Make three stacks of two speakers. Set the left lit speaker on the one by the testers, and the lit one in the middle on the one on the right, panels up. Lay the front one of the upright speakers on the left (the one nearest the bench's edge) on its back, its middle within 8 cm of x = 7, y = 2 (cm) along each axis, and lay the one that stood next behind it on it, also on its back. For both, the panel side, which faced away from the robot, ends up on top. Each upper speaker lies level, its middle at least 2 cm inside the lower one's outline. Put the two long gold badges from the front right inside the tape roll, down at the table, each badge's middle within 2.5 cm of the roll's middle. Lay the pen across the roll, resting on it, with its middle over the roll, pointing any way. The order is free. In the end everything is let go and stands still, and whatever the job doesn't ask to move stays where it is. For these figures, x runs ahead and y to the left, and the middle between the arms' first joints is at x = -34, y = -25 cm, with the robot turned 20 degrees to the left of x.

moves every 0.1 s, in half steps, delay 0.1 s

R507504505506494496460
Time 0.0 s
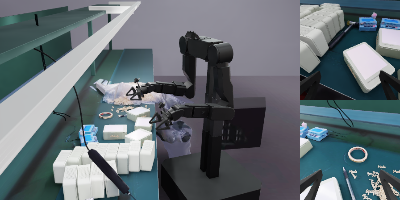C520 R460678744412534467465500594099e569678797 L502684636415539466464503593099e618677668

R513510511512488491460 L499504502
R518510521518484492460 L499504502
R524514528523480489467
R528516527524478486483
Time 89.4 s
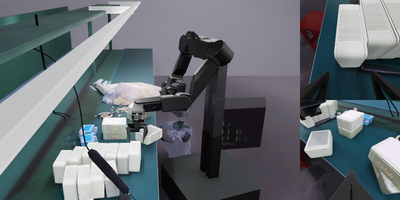C520 R512678713429542443438501578000e539668811 L480692603497563423400499503071e548653651

hold
hold
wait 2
L497498490
L496496482
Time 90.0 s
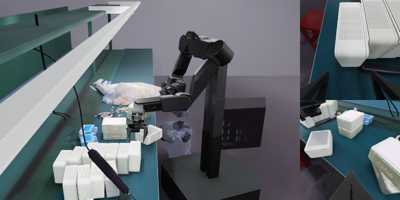C520 R512678713429542443438501578000e539668811 L481693603497564423400499503071e548653651

L496494471
L498492465
L502494465
L507496469
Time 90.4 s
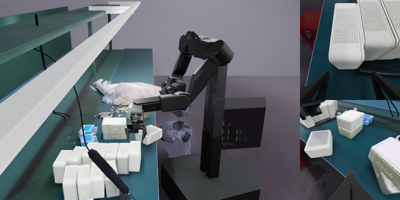C520 R512678713429542443438501578000e539668811 L479693601496565424400499504071e546651650

L510494467
L507494469
L506494466e498494495
L507492464e495494496
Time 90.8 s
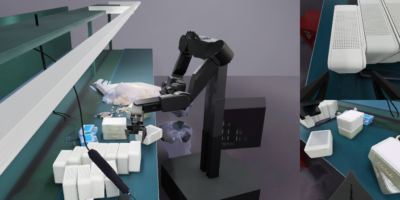C520 R512678713429542443438501578000e539668811 L479693598496564424400499504071e546651649

L507496475
L501498485
L500494487
L502494488
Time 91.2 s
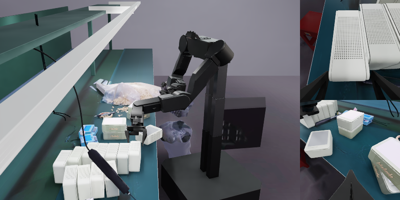C520 R512678713429542443438501578000e539668811 L479693595497564423400500503071e546650649

L502494490
L502494490498498499460
L502494490498498499460
L501494492500498500460
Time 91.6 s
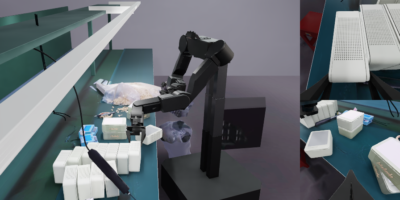C520 R512678713429542443438501578000e539668811 L480693594498564423400500503054e546650649

L500496494500500500460
L501494492498500499460
L501496492498500499460
L503496492
